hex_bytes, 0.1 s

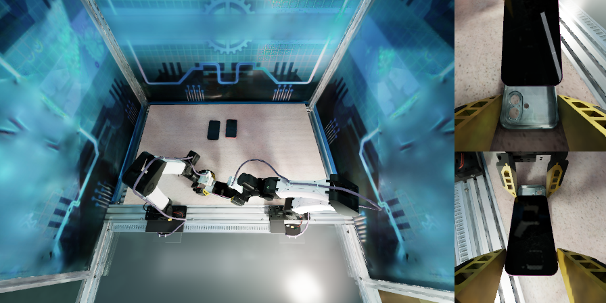R 35 904 282, -56 81 19, 33 1 94, 71. L -98 959 331, 69 68 -25, -33 -1 -94, 74. Camera 972, -1 87 50, 100 1 0

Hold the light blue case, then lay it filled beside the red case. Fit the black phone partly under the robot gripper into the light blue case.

7F77FE8228008008004E2800800800800800800A5F
